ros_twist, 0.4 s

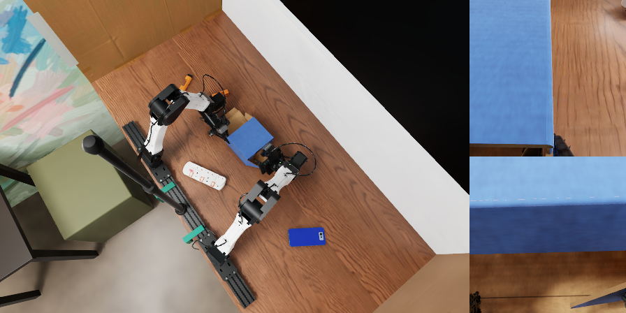R 423 -16 45, -6 84 -54, 100 7 0, 76. L 331 128 72, 7 -94 -34, -100 -8 0, 2. Camera 56 -272 1349, 19 24 -95, 81 -59 1

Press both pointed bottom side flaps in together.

right_twist: {linear: {x: 0.003, y: -0.025, z: 0.001}, angular: {x: 0.00, y: -0.01, z: 0.00}}
right_gripper: {position: 0.076}
left_twist: {linear: {x: 0.000, y: 0.000, z: 0.000}, angular: {x: 0.00, y: 0.00, z: 0.00}}
left_gripper: {position: 0.000}
